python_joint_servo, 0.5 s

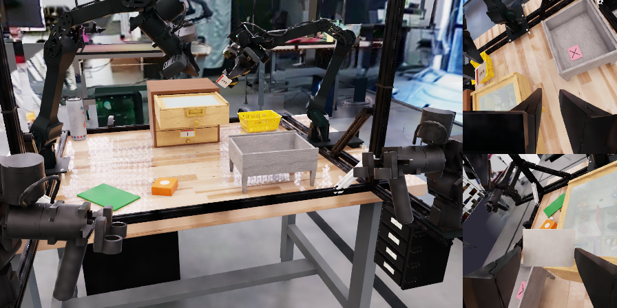R joints -26 72 56 -27 -57 1, 15 -121 254, -56 73 -38, 76 27 -60, 49. L joints -28 111 126 -70 -27 7, -149 16 316, 15 -66 -73, -86 27 -42, 17. Camera -1255 228 503, 90 -26 -36, -27 -96 0
right.servo_j([-0.462, 1.258, 0.969, -0.479, -0.993, 0.019])
right.gripper.move(0.049)
left.servo_j([-0.491, 1.931, 2.200, -1.214, -0.473, 0.120])
left.gripper.move(0.017)

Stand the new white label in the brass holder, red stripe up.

right.servo_j([-0.345, 1.429, 1.092, -0.406, -1.129, -0.234])
right.gripper.move(0.043)
